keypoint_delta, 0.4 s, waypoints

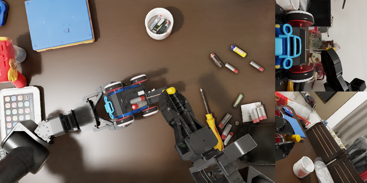R 22 660 1, -48 23 84, 74 62 25, 15. L -75 746 -11, 94 3 33, 33 0 -94, 76. Camera 857, -8 100 2, 100 8 0

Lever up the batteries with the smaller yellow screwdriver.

R498511501512509505490490497 L500500500486500539514500461
